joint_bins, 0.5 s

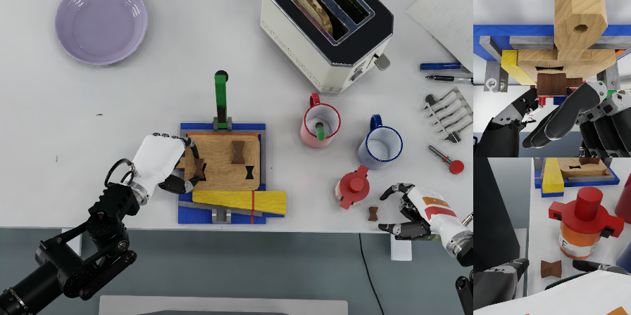R joints 4 -48 53 74 -82 10 14, 342 -315 52, 6 84 -54, 100 -7 0, 46, tips -51 100 197, -57 164 213, -54 106 159, -75 108 152, -95 111 146. L joints -26 13 -36 -80 113 1 24, 417 48 65, 2 -81 -59, 100 2 0, 33, tips 34 109 189, 38 175 197, 42 129 142, 58 138 132, 77 145 123. Camera 166 -37 1260, 22 1 -97, 3 -100 0

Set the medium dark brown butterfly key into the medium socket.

128 128 128 128 128 128 128 110 128 128 128 128 128 128 128 128 128 128 128 128 128 128 128 129 127 129 129 129 129 128 0 128 128 128 128 128 128 128 128 128 128 128 128 128 128 128
